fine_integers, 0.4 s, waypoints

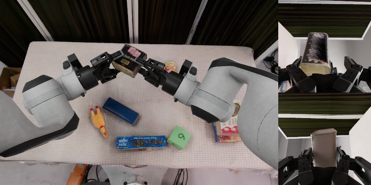R 513 8 276, 47 88 -1, -2 -1 -100, 50. L 520 67 290, 54 -84 4, -2 3 100, 85. Camera 181 -4 868, 36 1 -93, 6 -100 1
51268,816,27618,-15459,3959,-3706,4984,52022,6655,29029,14891,4343,4474,8461

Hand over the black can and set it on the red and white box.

51006,-224,28156,-15377,3873,-3765,980,51451,8734,27977,15374,4483,4693,8500
